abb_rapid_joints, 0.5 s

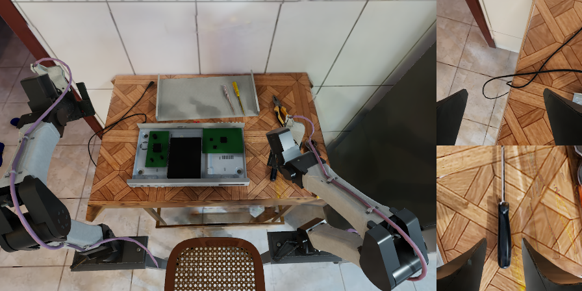R joints 25 68 39 -27 27 33, 271 -251 83, 64 -20 -74, -29 -96 1, 40. L joints 16 88 70 -19 1 0, 420 428 191, 78 21 -59, 26 -96 1, 87. Camera -85 -13 856, 47 -3 -88, -3 -100 1
T_ROB_R: MoveAbsJ [24.5,68.2,38.9,-26.8,26.9,33.0], vmax, fine, tool0;
T_ROB_R: g_MoveTo 39.7;
T_ROB_L: MoveAbsJ [16.1,87.7,69.9,-18.5,0.9,0.1], vmax, fine, tool0;
T_ROB_L: g_MoveTo 87.0;

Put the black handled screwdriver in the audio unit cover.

T_ROB_R: MoveAbsJ [26.6,70.5,29.2,-15.2,27.0,34.1], vmax, fine, tool0;
T_ROB_R: g_MoveTo 40.6;
